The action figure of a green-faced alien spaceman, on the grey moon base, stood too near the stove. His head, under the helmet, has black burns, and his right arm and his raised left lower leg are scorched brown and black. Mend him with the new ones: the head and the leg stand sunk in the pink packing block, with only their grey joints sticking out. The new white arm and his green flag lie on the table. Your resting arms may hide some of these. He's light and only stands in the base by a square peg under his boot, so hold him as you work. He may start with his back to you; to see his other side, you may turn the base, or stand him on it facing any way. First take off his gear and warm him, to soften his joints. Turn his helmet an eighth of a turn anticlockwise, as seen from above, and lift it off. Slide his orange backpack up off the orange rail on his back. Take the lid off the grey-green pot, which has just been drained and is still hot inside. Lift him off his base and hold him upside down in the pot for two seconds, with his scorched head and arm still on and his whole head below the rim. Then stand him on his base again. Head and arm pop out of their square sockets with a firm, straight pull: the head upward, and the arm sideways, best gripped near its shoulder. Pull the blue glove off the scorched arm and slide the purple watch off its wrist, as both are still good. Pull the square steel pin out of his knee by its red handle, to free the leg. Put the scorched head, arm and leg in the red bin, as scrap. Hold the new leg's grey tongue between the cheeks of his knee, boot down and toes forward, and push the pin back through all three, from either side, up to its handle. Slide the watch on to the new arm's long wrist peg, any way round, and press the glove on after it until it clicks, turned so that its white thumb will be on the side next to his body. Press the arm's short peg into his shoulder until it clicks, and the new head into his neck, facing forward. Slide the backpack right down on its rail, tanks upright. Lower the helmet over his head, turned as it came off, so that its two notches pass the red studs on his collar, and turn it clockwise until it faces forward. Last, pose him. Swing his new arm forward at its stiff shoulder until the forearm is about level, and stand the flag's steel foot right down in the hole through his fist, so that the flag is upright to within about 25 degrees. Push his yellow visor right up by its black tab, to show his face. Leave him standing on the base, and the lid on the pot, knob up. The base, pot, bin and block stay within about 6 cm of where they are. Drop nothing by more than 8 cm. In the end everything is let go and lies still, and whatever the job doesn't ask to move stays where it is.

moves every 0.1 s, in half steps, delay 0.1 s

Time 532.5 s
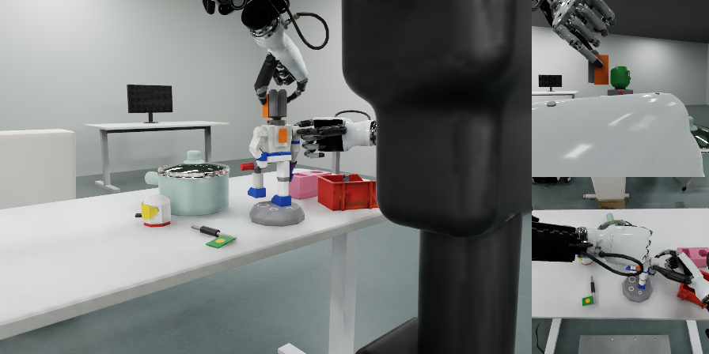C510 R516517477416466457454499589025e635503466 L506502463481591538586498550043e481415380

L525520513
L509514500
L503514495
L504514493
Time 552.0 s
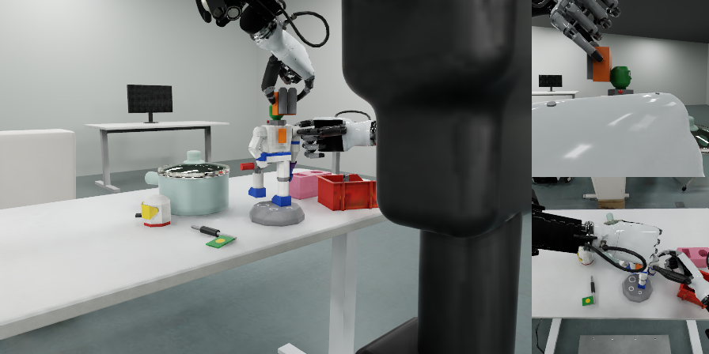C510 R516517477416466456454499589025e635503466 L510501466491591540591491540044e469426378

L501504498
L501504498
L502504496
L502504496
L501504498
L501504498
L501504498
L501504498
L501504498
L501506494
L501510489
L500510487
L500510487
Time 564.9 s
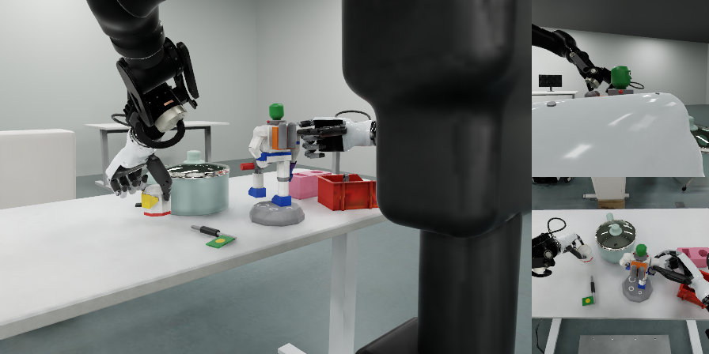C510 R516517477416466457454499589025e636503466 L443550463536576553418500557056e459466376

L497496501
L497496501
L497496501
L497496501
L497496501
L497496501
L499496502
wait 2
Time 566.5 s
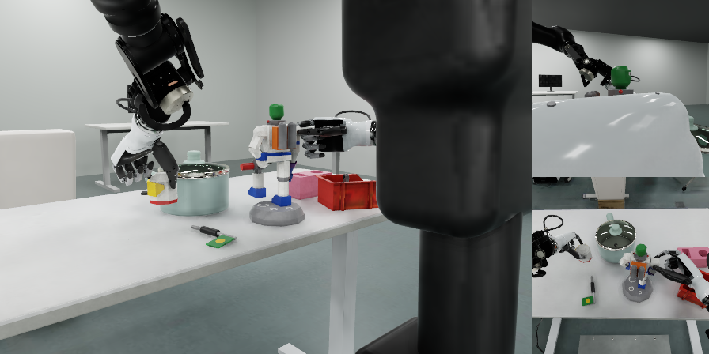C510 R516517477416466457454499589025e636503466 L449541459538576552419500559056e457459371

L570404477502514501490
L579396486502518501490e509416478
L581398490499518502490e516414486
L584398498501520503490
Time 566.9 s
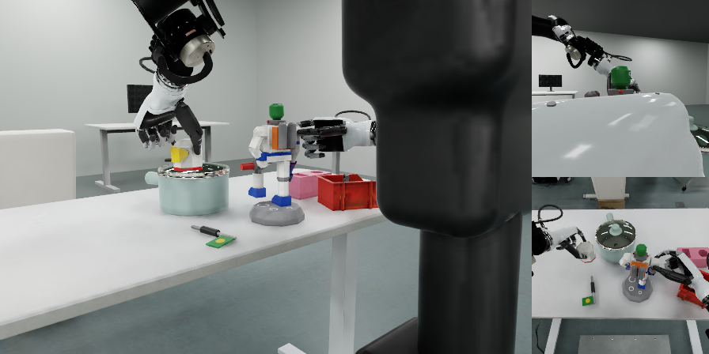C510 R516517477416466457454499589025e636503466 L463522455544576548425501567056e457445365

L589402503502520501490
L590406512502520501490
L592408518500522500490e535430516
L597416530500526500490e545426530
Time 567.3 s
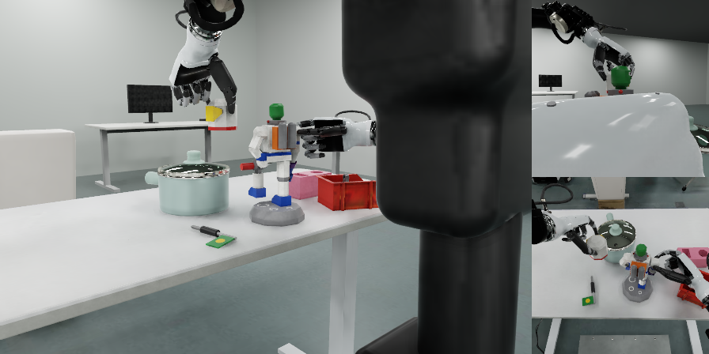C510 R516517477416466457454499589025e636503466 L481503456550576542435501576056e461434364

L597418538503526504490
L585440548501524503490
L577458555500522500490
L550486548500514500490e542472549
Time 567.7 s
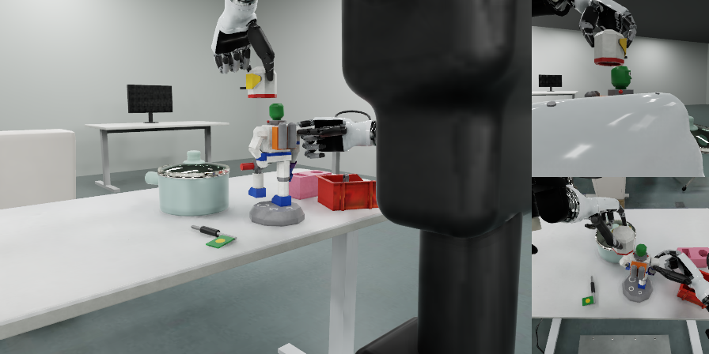C510 R516517477416466457454499589025e636503466 L500489464556576532449501586056e469423371

L527502539502508501490e541472539
L506514532500504504490
L505516530
L503514517
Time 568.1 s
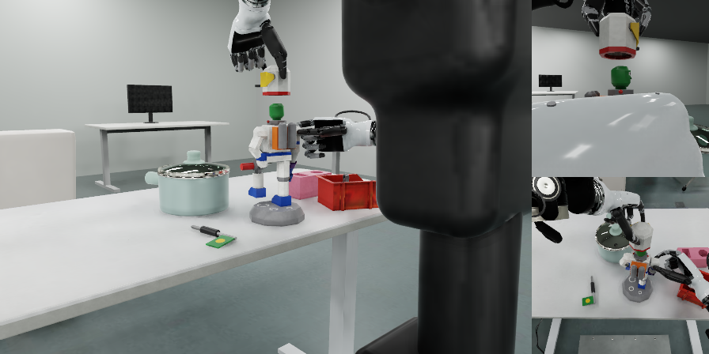C510 R516517477416466457454499589025e636503466 L506489472558576529454500589056e475420379

L500510504e510494507
L499504502e508492502
hold
hold
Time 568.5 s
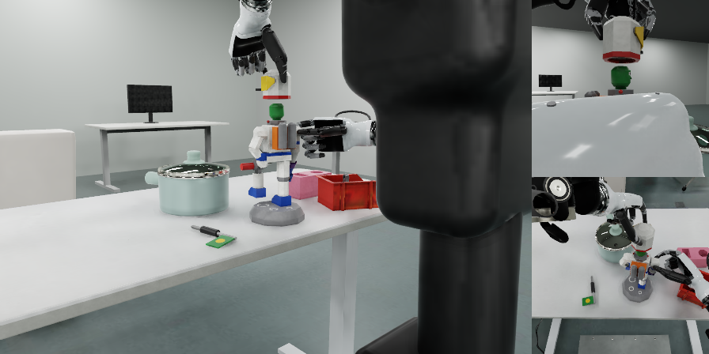C510 R516517477416466457454500589025e636503466 L506490473558576529454501589056e476419381

hold
L500508500
L498516499
L499526497
L500532496501500498490e511496510
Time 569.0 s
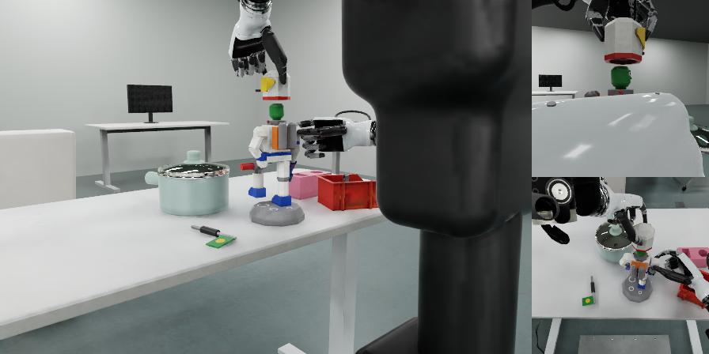C510 R516517477416466457454500589025e636503466 L505491473557576530454500589056e476420381

L501534494e514494512
L501532494499498502490
L502526496
L502526496
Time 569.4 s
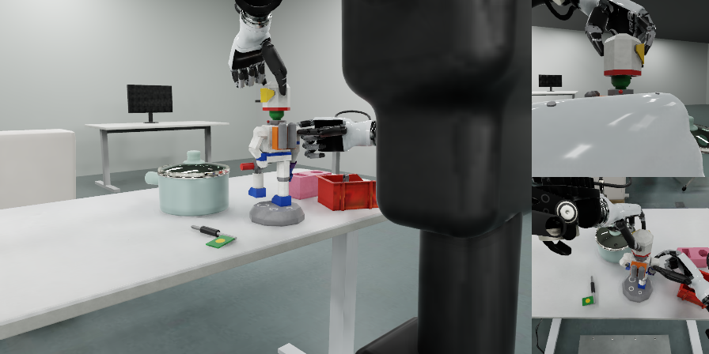C510 R516517477416466457454500589025e636503466 L505497473558576531453499588056e478419383

L500518496
L502510496
L501504498
L499504497
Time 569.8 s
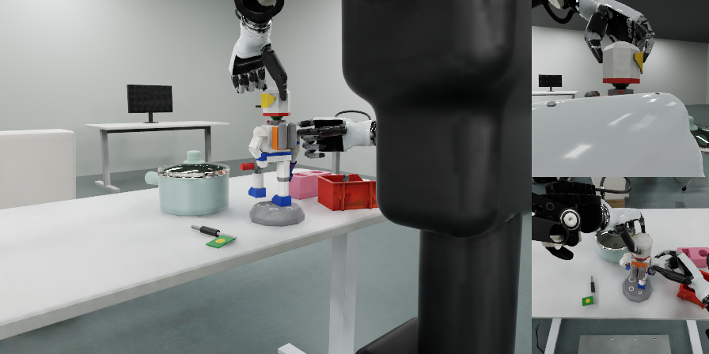C510 R516517477416466457454500589025e636503466 L506499472557576531453500588056e478420384

L499504497
L499504497
L501504498
L501504498
L501504498
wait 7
L498506499
L498510499
L500514500
L502516501
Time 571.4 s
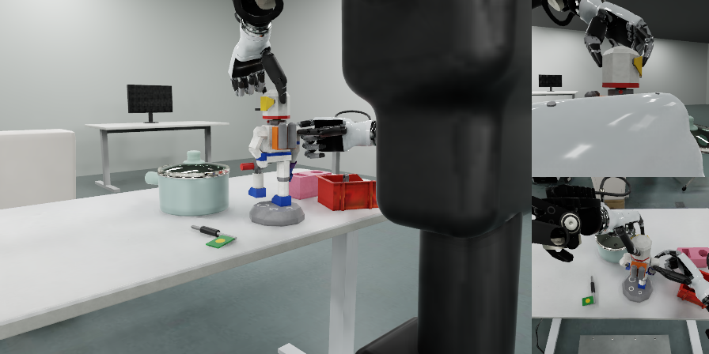C510 R516517477416466457454500589025e636503466 L505501472557576531453500588056e478421385

L502512501
L500504500e509494505
Le508492502
hold
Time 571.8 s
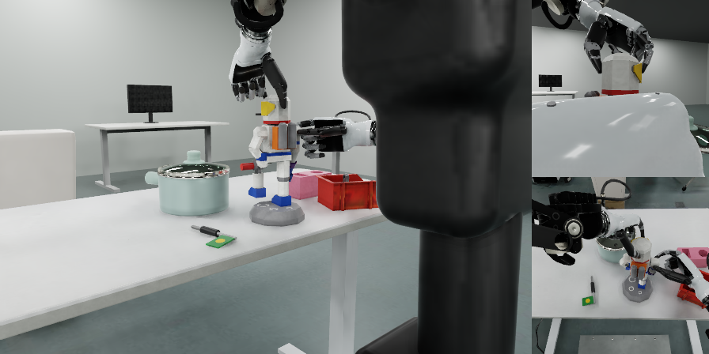C510 R516517477416466457454500589025e636503466 L506503472558576530453500588056e478422386

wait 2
L499502502
L501508503
L501508503
hold
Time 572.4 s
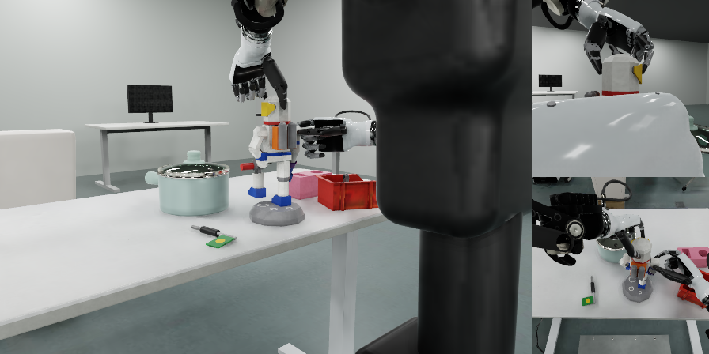C510 R516517477416466457454500589025e636503466 L506503472557576530453500588056e479421387

hold
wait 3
L498502499500510500490
L498500499500522500490
L498500499498532499490
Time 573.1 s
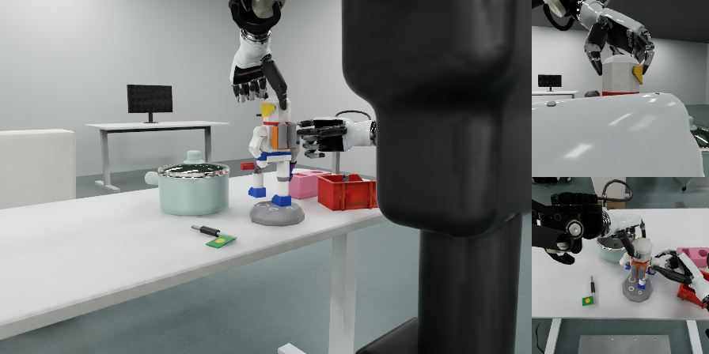C510 R516517477416467457454499589025e636503466 L506503473559576528458499591056e478422387

L498500499500538500490
L496500498501540498490
L496500500499540497490
L496500500498540499490
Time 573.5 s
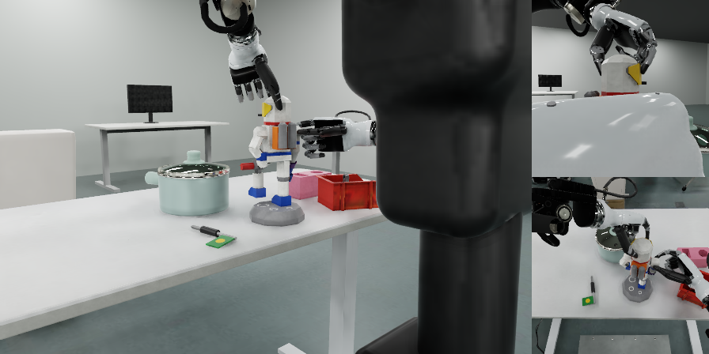C510 R516517477416467457454500589025e636503466 L506504473564576510486499599056e475425386

L496500503500540500490
L498500504502540501490
L498500504500540500490
L498500504500534500490
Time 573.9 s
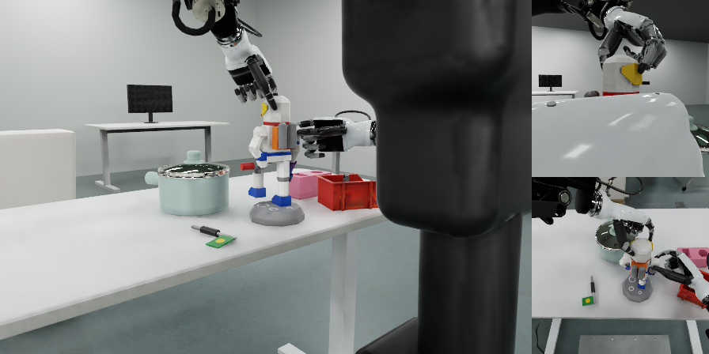C510 R516517477416467457454500589025e636503466 L506504473564576490516499599056e474430389

L498500504500528500490
L499500502500514500490
Le493512501
Le491508495
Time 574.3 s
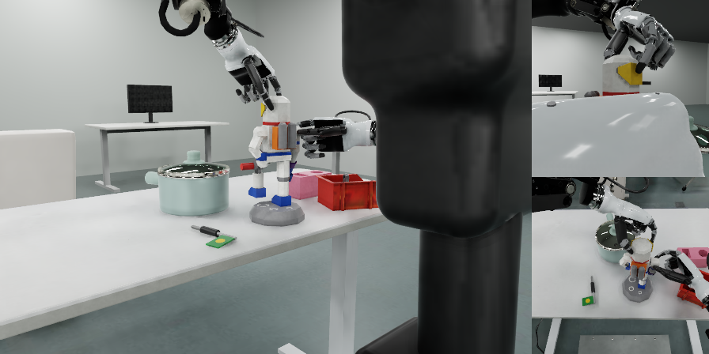C510 R516517477416467457454499589025e636503466 L506504473561576480532500595056e475434393

hold
hold
hold
L498500499500500500528
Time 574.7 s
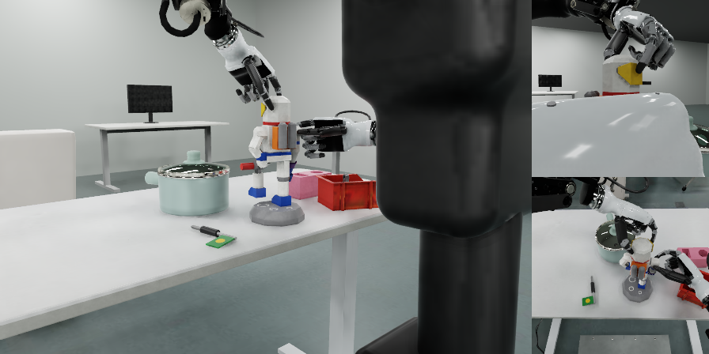C510 R516517477416467457454499589025e636503466 L506504473562576480532499595056e474435393

L498500499500500500528
L498500499500500500521
L499498502500500500505
hold
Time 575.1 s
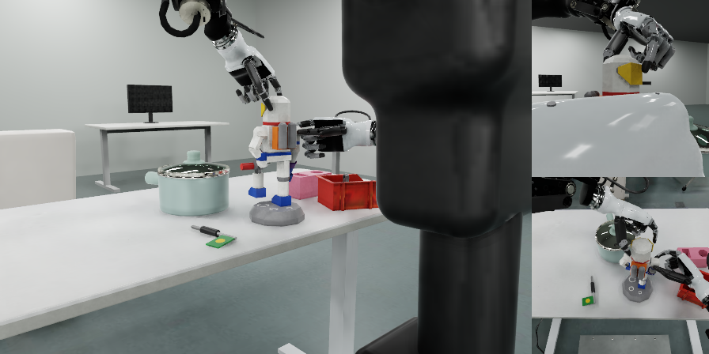C510 R516517477416467457454500589025e636503466 L505504473562576480532500595074e474435393

hold
hold
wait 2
L495490502
L487480504
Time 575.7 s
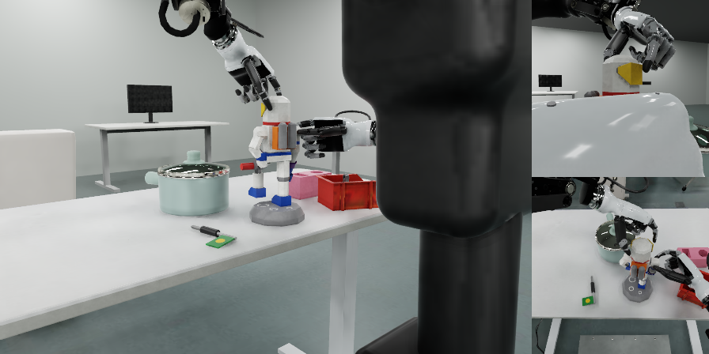C510 R516517477416467457454500589025e635503467 L505503473562576479532500595074e474435393

R498500504500494500490 L478472509
R497500505500488500490 L475468510
R495500511500474500490 L483478507e489510495
R491500513500460500490 L493490505e486514493
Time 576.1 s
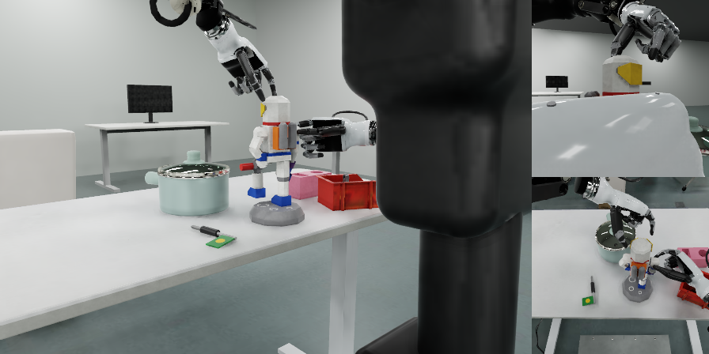C510 R515517478420466451448500585025e634502468 L501499474562576479532500595074e474435393

R490500515503460499490 L496496503
R491500518503468499490
R493500514503484499490
R495500509
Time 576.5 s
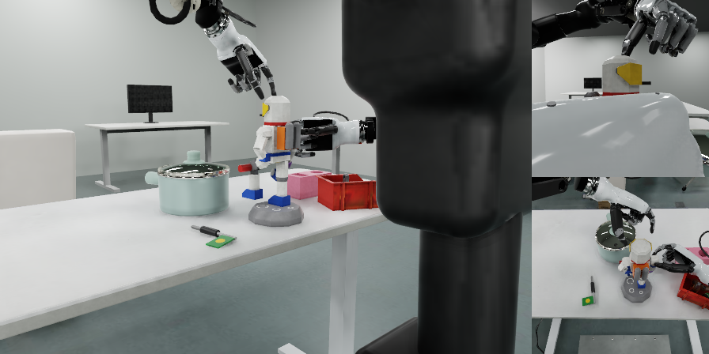C510 R514517479435466433428500570025e629498475 L501498475562576479532500595074e473436392

hold
hold
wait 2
L494500499493490487496
L487498500486482475500
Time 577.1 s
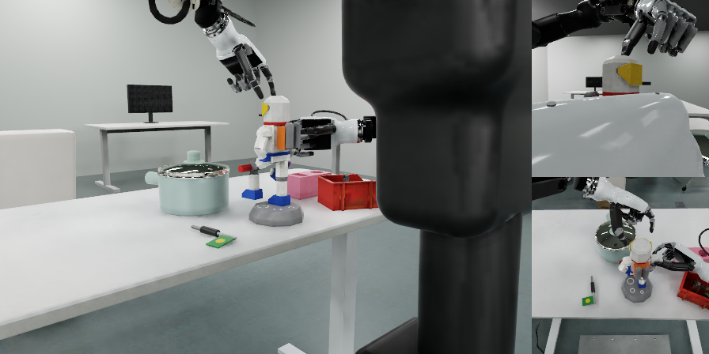C510 R514517480435466432428500569025e628498476 L501498475563575480531500595075e472437392

L477502502479472458489
L477504502475464447490
L479520501470462444486e471572490
L484526501470462444491e473574486
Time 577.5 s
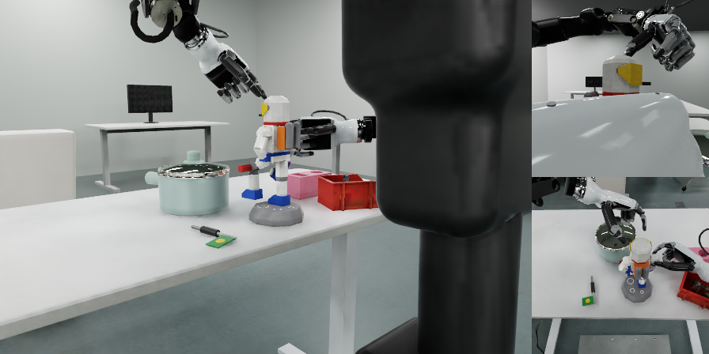C510 R514517480435466432428500569025e628498476 L497498475586548486511510599064e469445392

L491540500471460442500
L496550498470462444500
L503548495476470454500
L505538496482478466500
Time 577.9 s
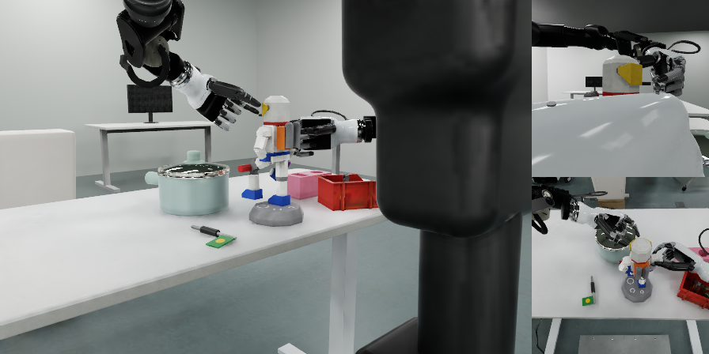C510 R514517480435466432428500569025e628498476 L496507475600506508491532594057e464459388

L503518499491488482500
L503506499496496494500
hold
hold
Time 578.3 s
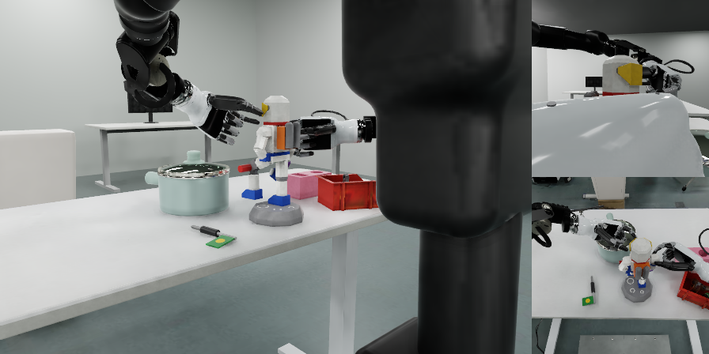C510 R514517480435466432428500569025e628498476 L496510474599499513488537592057e463462387

hold
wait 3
L508498493
L517496484
L518492482
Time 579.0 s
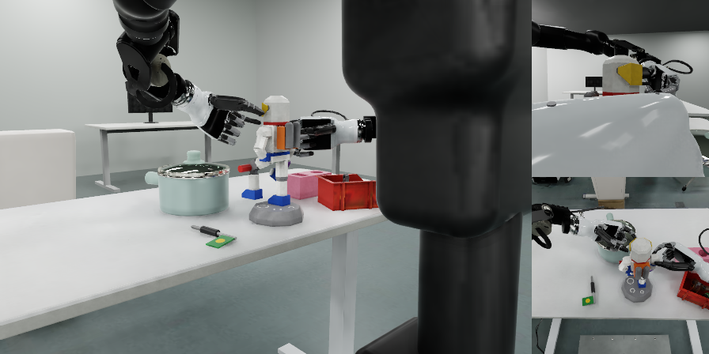C510 R514517480435466432428500569025e628498476 L498509473599498513488537592057e463461386

L514490485
L503482495
L493476505
L491470509
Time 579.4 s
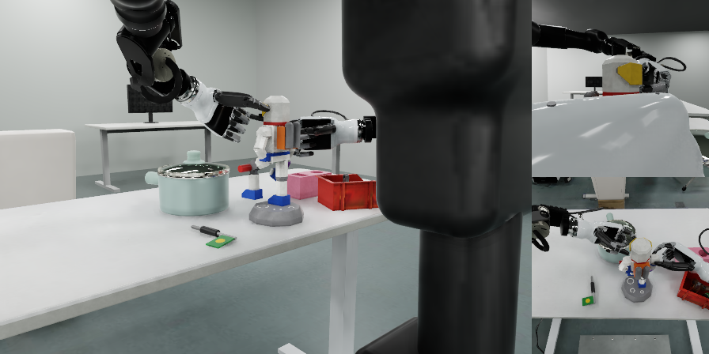C510 R514517480435466432428500569025e628498476 L499507471599498513488537592057e461459383

L491468509
L497464505
L499464502
L504466497
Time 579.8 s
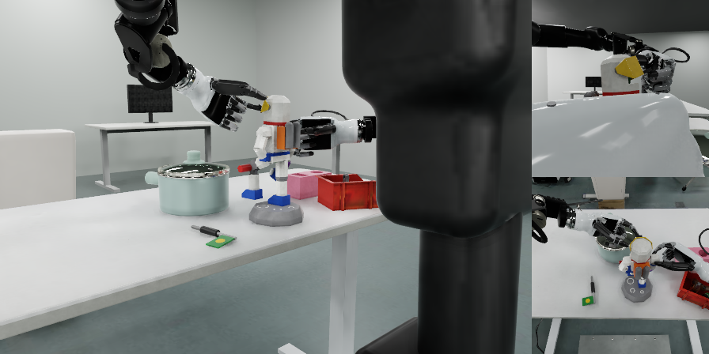C510 R514517480435466432428500569025e628498476 L498500472599498514488537592057e461455383

L505466494
L510468489
L514470487
L514476487
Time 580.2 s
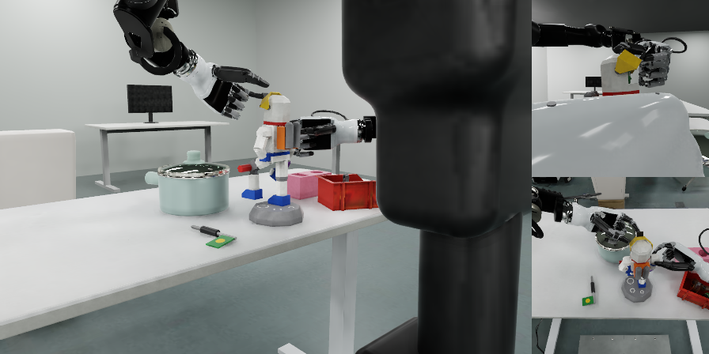C510 R514517480435466432428500569025e628498476 L499495471599498513488537592057e460452380

L514482487
L508490493
L503492499
L491494513
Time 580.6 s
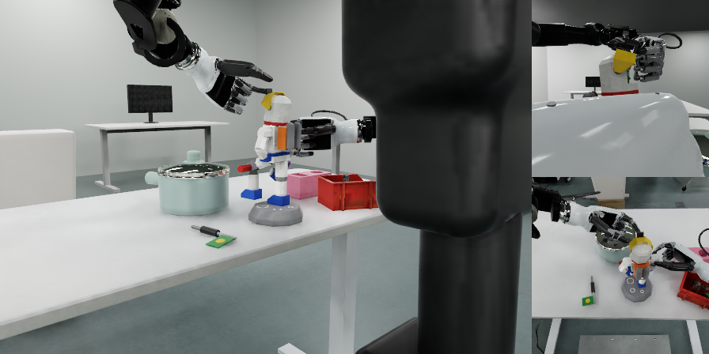C510 R514517480435466432428500569025e628498476 L500493469599499514487537592057e460450378

L481496524
L477500527
L478502525
L488502514
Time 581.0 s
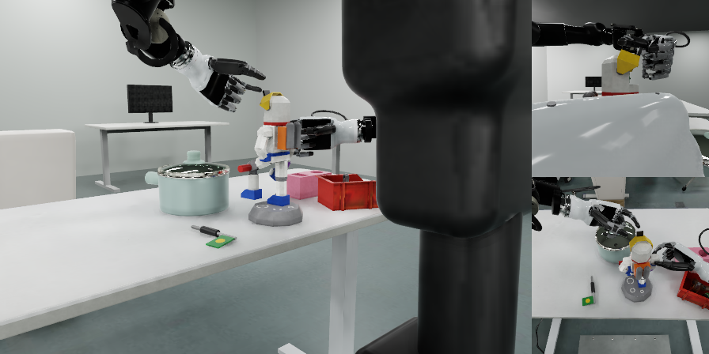C510 R513517480435466432428500569025e628498476 L496492473599498513488537592057e461451382

L499502506
hold
hold
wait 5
R500500500500500500527 L499510493502496496500
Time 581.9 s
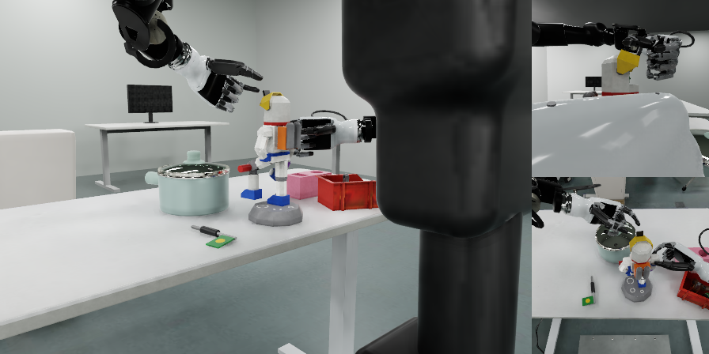C510 R514517480435466432428500569025e628498476 L496492474599498513488537592057e461453382

R500500500500500500527 L499522488503490490500
R500500500500500500519 L495542475507482486500
R501496498501498503505 L496550469512476481500
R508500506 L496554464515470483500
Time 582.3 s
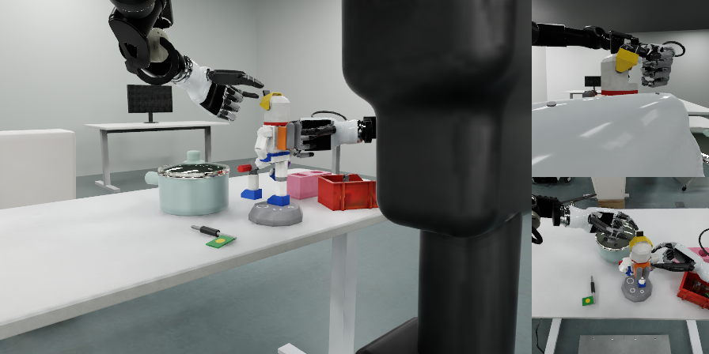C510 R514518480435467432428500569042e629498476 L496497472597490522482533593057e459456378

R516506517 L497552467518468487500
R523510525499498493500 L497550467520466488494
R526510529497498487500 L499548468521466490494
R515500523492492467500 L500548469521462495500
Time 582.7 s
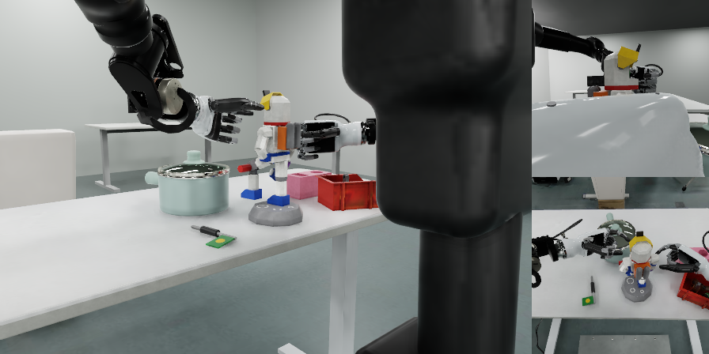C510 R517520483435468431427503568042e629496477 L494507467588476542462521590053e456466367

R503494511486484448500 L501546471521460498500
R497480505489478443500 L504546471521458502500e520594452
R496478507489478443500 L507544472521456504500e534608452
R493474510490480445500 L505534478515464501500
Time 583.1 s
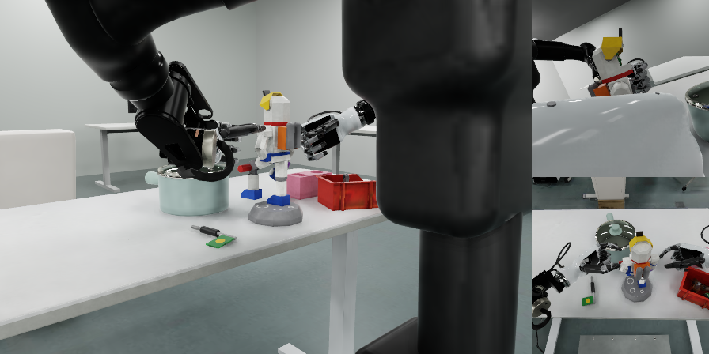C510 R519522485434485427428540557042e627486484 L493516462572469562436506577052e459481360

R490474511490480445500 L508526484510474503500
R486474506491484455500 L504510493506486501500
R482474504494486468500e423440523 L503506495
R486484502498492486500e455458513 Le507510486
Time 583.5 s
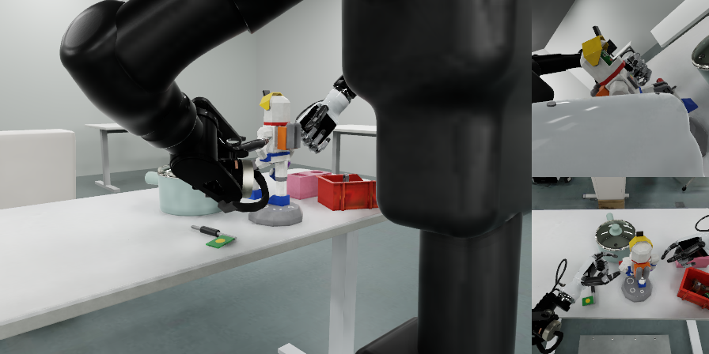C510 R520520486440502420444570544042e614476491 L494520459562465571425501566052e464493354

R482476509 Le506510488
R494490499
R497498496
hold
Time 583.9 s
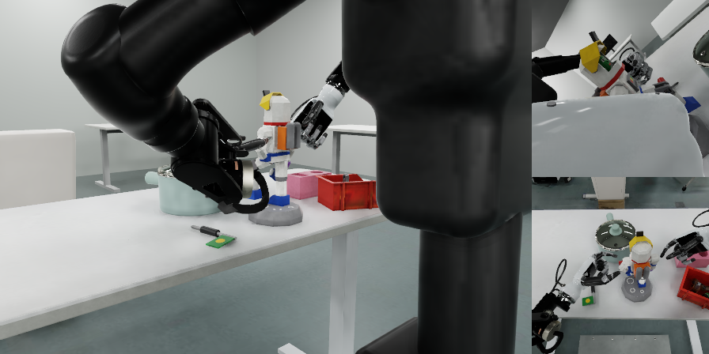C510 R518518487442504419445572543042e609472493 L494520459562465571425501566052e465495353

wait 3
L507496508
L515492514
L520486522
L522484523e513518502
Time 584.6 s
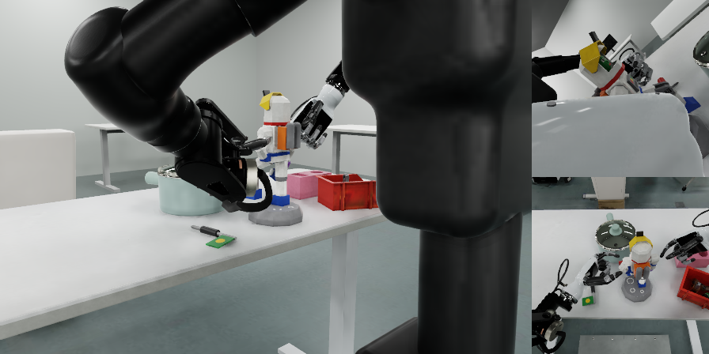C510 R518518487442504419445572543042e609472493 L496520460561466571425501566052e466495354

L519486521e515522497
L513490514
L510494507500502500460
L505496503500502500460
